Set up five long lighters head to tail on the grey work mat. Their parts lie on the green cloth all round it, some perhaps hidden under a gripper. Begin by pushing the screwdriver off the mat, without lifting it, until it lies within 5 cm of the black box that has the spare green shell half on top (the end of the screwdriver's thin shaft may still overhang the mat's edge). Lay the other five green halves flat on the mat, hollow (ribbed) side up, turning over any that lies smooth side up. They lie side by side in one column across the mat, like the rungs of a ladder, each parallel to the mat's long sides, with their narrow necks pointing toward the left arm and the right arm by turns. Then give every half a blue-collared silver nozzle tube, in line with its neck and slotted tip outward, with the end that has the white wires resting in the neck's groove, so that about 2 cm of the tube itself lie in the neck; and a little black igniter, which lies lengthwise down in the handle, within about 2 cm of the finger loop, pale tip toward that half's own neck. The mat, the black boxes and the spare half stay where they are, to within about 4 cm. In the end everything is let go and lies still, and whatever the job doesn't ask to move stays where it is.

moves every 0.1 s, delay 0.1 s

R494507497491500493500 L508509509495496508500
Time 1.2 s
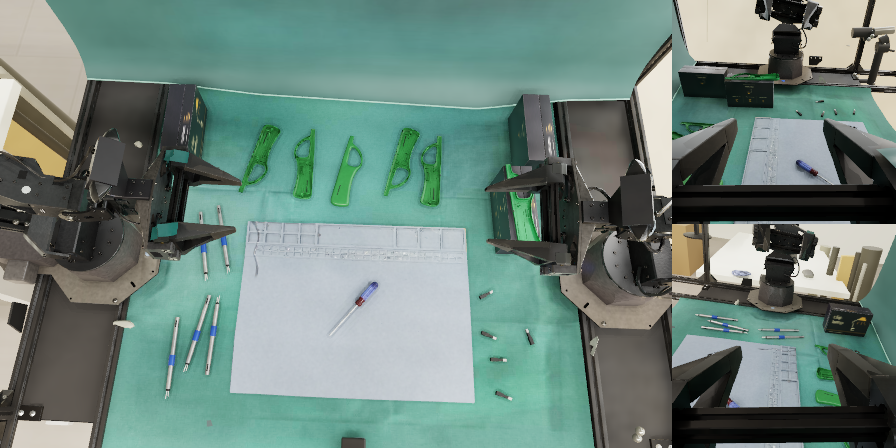C570 R551656310400503508507482598065 L470657313600504500500494400064

R488513494482500487500 L515518518489492517500
R482517490474501481500 L523525527484488524500
R479517487471502479500 L527526532481485527500
R478518486471505477465 L528529533479483528485
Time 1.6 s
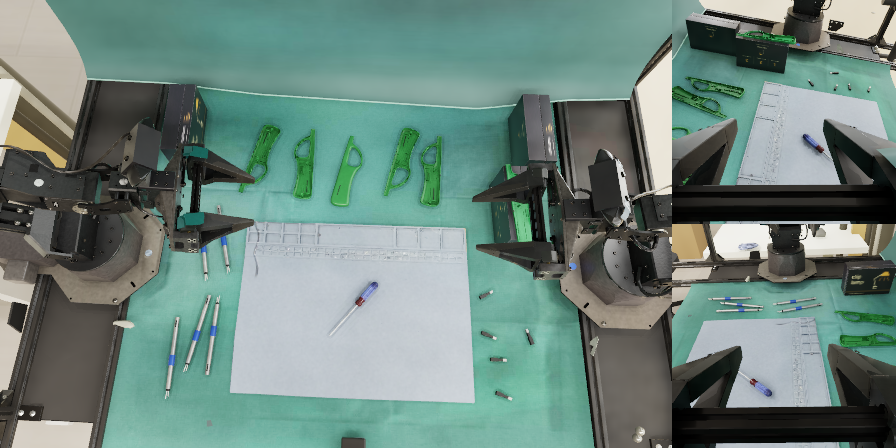C570 R548663309403522507508505600065 L475666319596527508513483402064

R477517486471507477465 L528527533479482527485
R477517486473511477479 L528526533481482527492
R477517486476512477500 L528526534482481527500
R477516486480513477500 L528525534482480526500
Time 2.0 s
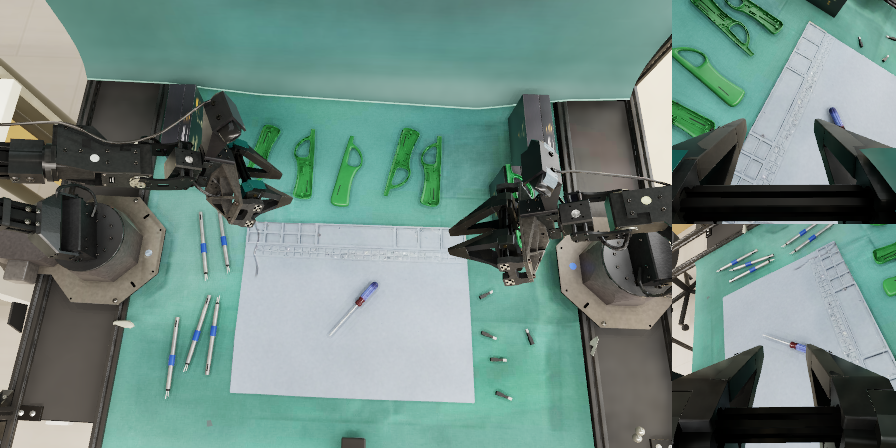C570 R540673305414551502526540588031 L486679330576564515543469415050

R476516487480516477500 L527526534482480526500
R476516487482519477500 L527525533483479526500
R477515487483521477500 L528523533483478525500
R476515486486523478500 L527524533484478526500
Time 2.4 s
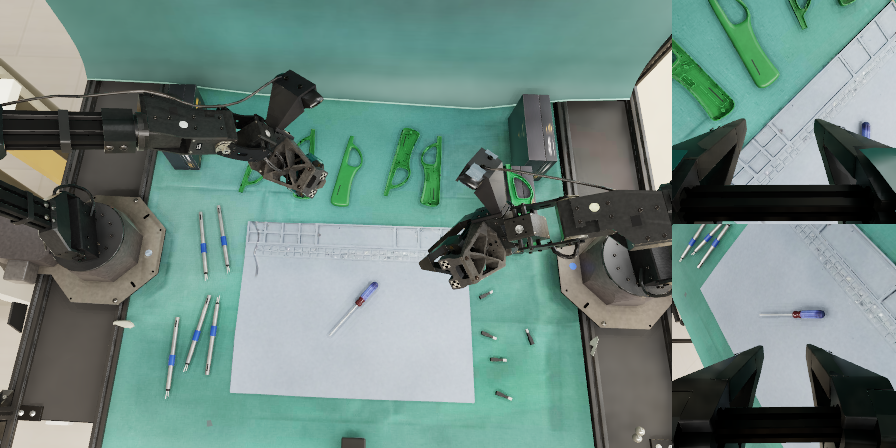C570 R533683302434575502559549564031 L495693341544589513573473437050

R477516486487524478500 L527523534486477526500
R477515486490526479500 L524523532488479524500
R477515486492527479500 L522521529491481522500
R477514486496529481500 L517517521494487514500
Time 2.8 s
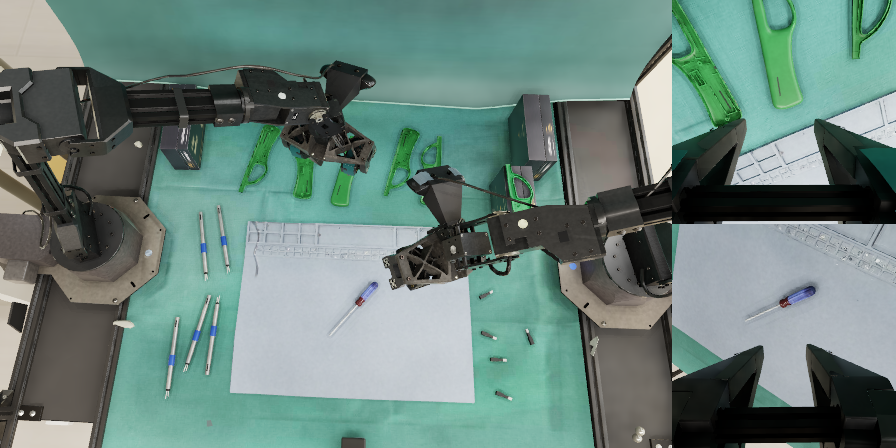C570 R527692298460592505588536530031 L504706352508600504593494463050

R477513487498530482500 L511514514497491509500
R478513486501530483500 L507508509499495503500
R478512487503531484500 L504504506
R478512488506532485500 L503496504502499498500
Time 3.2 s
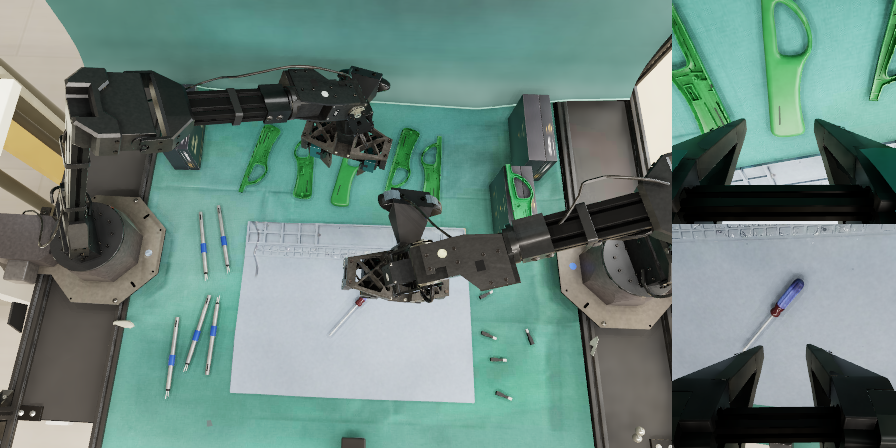C570 R520701294488599512599513489031 L506716355494600499596505472050

R479511487508532486500 L503491504502499497500
R481511488510531488500 L502489503502499497500
R482510489511530490500 L501489503
R485507489509523493500 L501488502
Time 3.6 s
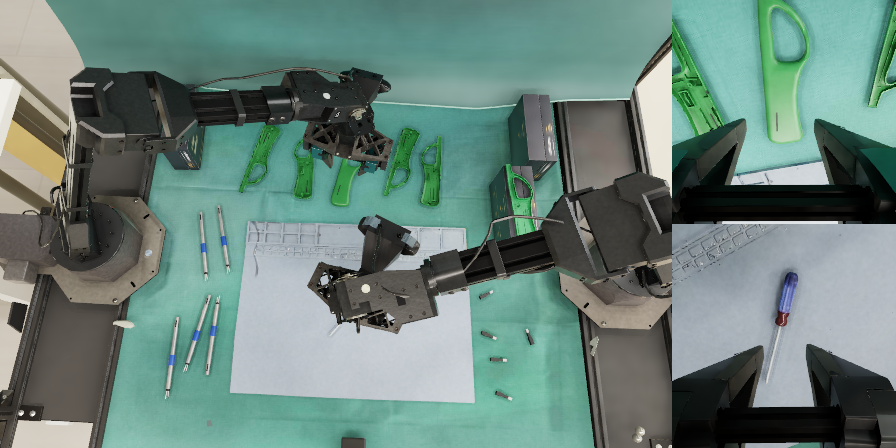C570 R513710290515597520586497449031 L507717356495600499596505473050

R488503492508517496500 L500488502
R493501494505508499500 L500489502
R495498496502503501500 L500489502
R497493496 L501492501
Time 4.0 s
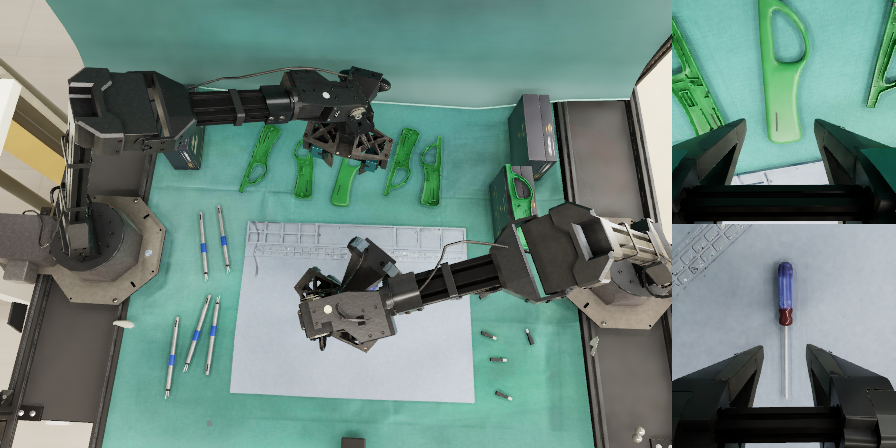C570 R510717288527593524574495433031 L507716356496600500596504473050

R496489496 L500495501
R496485496500499503500 L500498501
R496485496500499503500
R497484497500499503500
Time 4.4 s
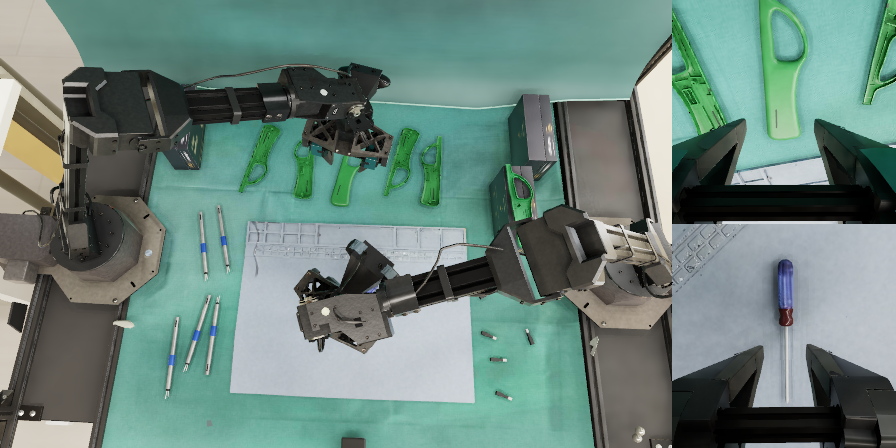C570 R510718288528593524574495433031 L507714356496600501596504473050

R498485496499499503500
R498486497
R498487498
R498488499
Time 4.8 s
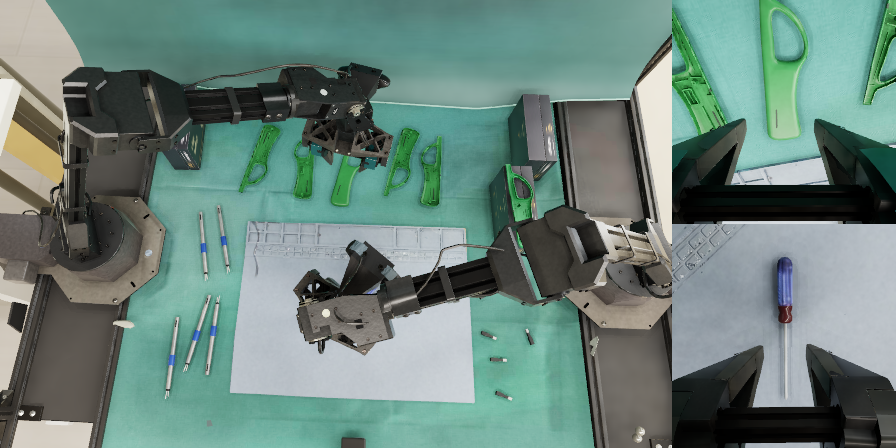C570 R510717288527593524574496433031 L507714356496600501596504473050

R499493500
R499497500
hold
hold
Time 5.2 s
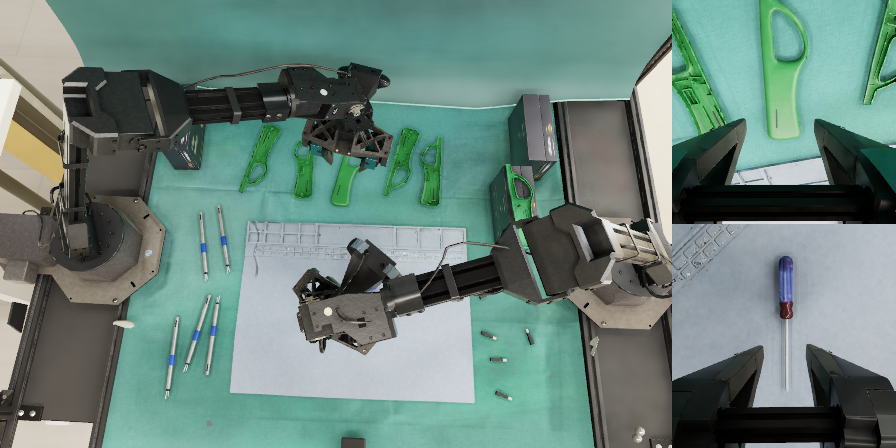C570 R509715287526594524574497433031 L507714356496600501596504473050

hold
R501504500499500501489 L500506500
R501508500499501501489 L500512498
R503516501497501502494 L499522498
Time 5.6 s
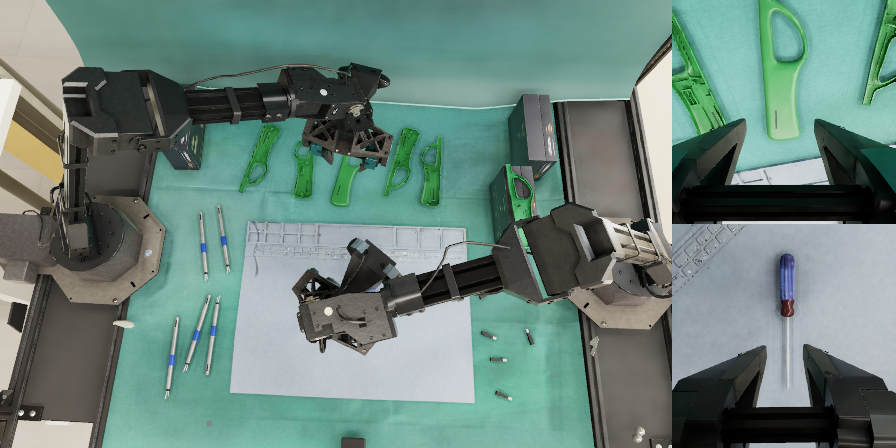C570 R509715287524594523575497433024 L507715356497600501596503473050

R505524503496501502500 L498529497
R505525504496501503500 L497534497
R506523506496501503500 L497536497
R505518508496502502500 L498530497
